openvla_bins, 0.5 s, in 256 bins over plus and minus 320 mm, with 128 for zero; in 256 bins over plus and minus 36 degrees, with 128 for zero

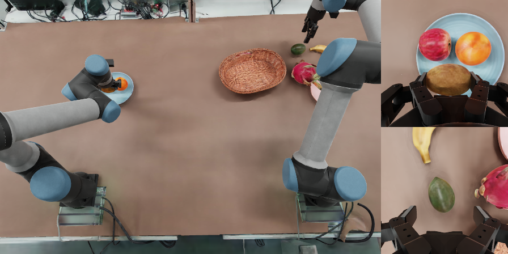R 585 -464 1161, -1 54 84, -15 83 -54, 85. L -398 -190 1099, -21 12 97, 97 -6 21, 61. Camera 1053, -3 -36 -93

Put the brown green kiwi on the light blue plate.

128 128 128 128 128 128 255 128 132 137 128 128 128 62
